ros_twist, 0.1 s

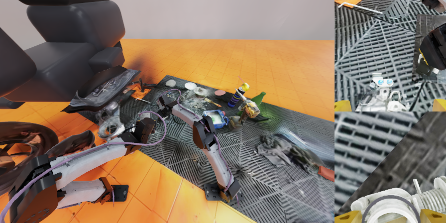R 507 31 57, 43 29 -85, 56 -83 -1, 42. L 352 121 173, 88 3 -48, 2 -100 -1, 59. Camera 1 0 700, 64 -1 -77, -1 -100 1

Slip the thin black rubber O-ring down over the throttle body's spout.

right_twist: {linear: {x: -0.002, y: 0.017, z: 0.041}, angular: {x: 0.04, y: -0.09, z: 0.00}}
right_gripper: {position: 0.038}
left_twist: {linear: {x: 0.000, y: 0.000, z: 0.000}, angular: {x: 0.00, y: 0.00, z: 0.00}}
left_gripper: {position: 0.060}
